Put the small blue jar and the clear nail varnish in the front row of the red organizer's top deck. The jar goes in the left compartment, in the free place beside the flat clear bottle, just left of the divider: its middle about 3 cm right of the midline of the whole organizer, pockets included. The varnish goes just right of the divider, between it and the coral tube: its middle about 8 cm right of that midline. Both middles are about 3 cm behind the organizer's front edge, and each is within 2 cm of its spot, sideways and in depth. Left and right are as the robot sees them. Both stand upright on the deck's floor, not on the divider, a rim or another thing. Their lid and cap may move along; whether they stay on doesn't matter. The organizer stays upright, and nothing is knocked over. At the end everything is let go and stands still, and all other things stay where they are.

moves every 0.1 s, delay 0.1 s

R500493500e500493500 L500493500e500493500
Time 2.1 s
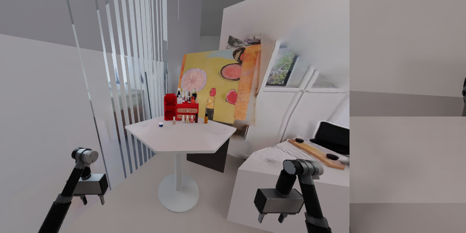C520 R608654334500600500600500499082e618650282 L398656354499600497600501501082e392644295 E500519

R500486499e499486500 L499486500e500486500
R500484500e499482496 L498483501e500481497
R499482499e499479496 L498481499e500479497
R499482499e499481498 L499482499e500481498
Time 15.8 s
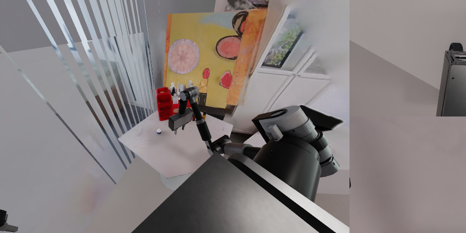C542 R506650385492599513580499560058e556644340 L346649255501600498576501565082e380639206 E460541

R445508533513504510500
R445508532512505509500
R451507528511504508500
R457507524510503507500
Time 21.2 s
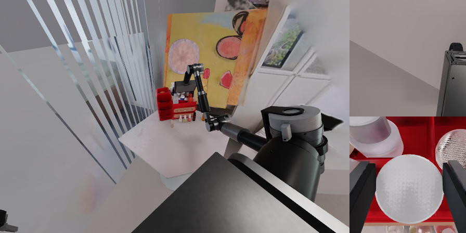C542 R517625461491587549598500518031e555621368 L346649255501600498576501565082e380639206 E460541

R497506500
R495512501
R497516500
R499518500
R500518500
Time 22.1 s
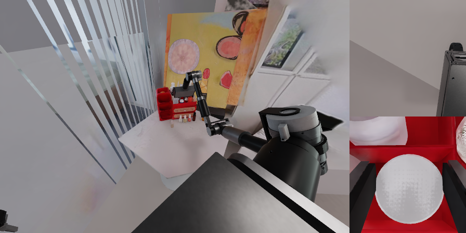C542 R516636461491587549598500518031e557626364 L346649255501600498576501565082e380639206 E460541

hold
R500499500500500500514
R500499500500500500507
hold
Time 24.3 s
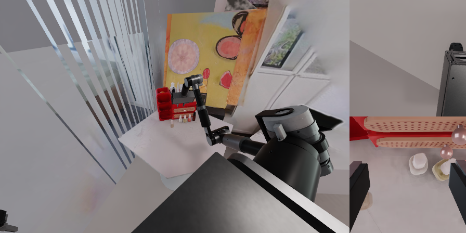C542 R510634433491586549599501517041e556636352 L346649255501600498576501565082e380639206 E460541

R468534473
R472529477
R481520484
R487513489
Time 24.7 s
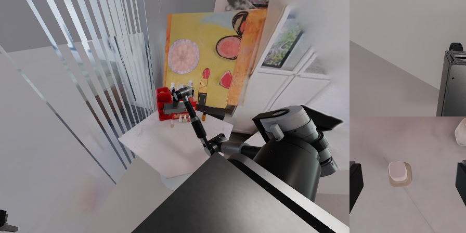C542 R497647423491586550599501516045e552642342 L346649255501600498576501565082e380639206 E460541

R494505495
hold
hold
hold
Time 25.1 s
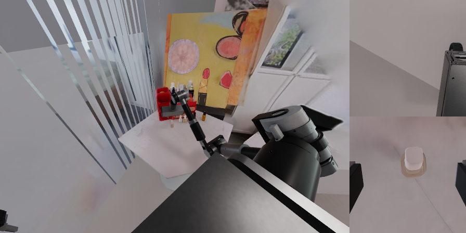C542 R495650421491586549599501517045e552644339 L346649255501600498576501565082e380639206 E460541

R500506503500499500500
R500514506500497500500
R501525508500495500500
R502532511500493500500
R503530509499495499500
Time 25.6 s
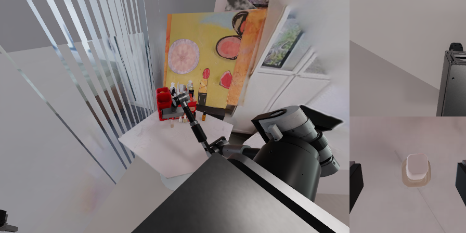C542 R494657424487586549597501523045e555646338 L346649255501600498576501565082e380639206 E460541

R503526506
R500520503
R500517502
R500509501
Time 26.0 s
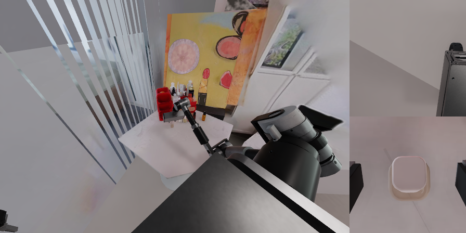C542 R495668427487587548597501525045e559647336 L346649255501600498576501565082e380639206 E460541

R501502500
hold
hold
R500500499500499500460
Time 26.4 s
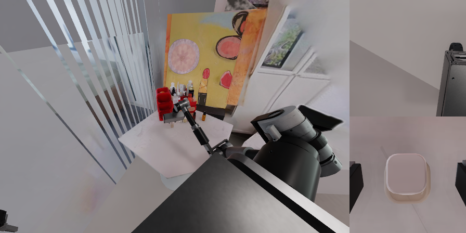C542 R495670427487587548597501525045e559648335 L346649255501600498576501565082e380639206 E460541

R500500500500499500460
R500499500500500500482
R500499500500500500484
R500500500500500500484
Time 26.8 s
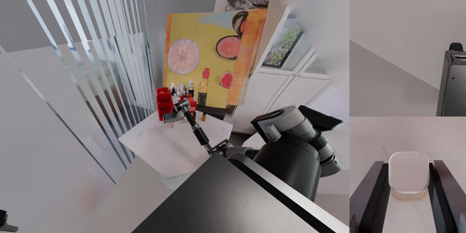C542 R495670427486587548597501526017e559648335 L346649255501600498576501565082e380639206 E460541

R500500500500500500484
R500491500
R500483500
R500467501
R500453501
R507446504
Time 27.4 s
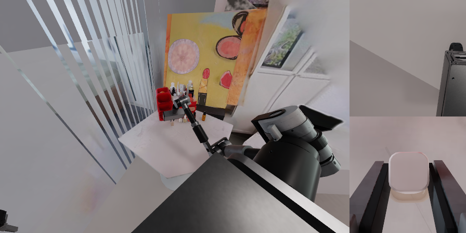C542 R495661426487587547597501526017e557645339 L346649255501600498576501565082e380639206 E460541

R513443508501501501490
R527445513501503501490
R539447518501504500490
R546452520501504500490
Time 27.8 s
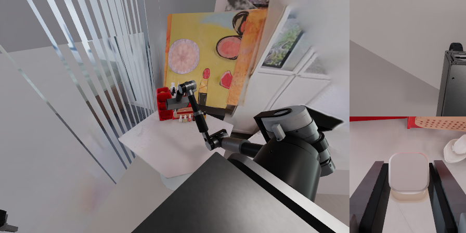C542 R504638429488587548597501523017e555638350 L346649255501600498576501565082e380639206 E460541

R549454521501504501490
R547457524500505500490
R542458528501505500490
R522470538
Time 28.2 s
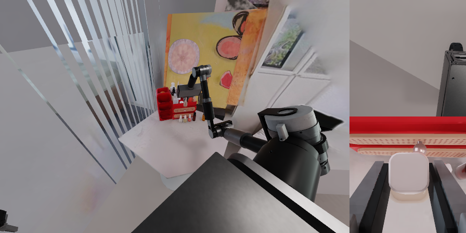C542 R524619439491587549598500517017e560628363 L346649255501600498576501565082e380639206 E460541

R505481547
R499502535
R497520524
R498523512
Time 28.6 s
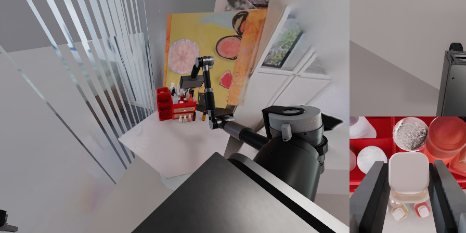C542 R528614455491586550599501516017e561620370 L346649255501600498576501565082e380639206 E460541

R499520504
R500511501
R500503500
hold
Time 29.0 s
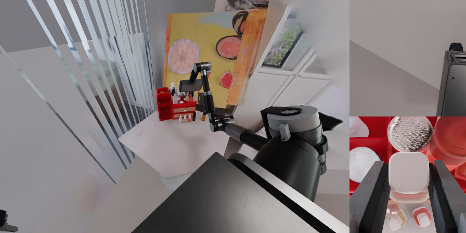C542 R527621457492587549599500516017e562623368 L346649255501600498576501565082e380639206 E460541

hold
R501504502
R502509504
R501509503
R500507502
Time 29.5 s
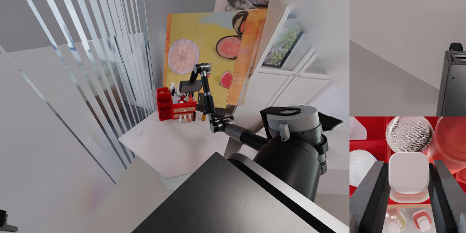C542 R527623458491586550599500516017e562623367 L346649255501600498576501565082e380639206 E460541

R500503503
R500502503
R500502502
R500502502
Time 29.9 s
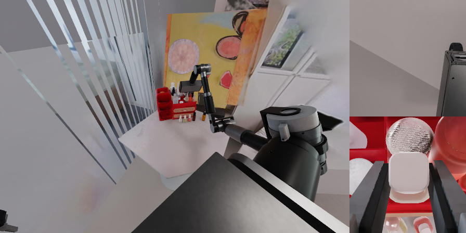C542 R527623460491586551599501516017e562624367 L346649255501600498576501565082e380639206 E460541

R500504501
R500506500
R500510500
R500512500
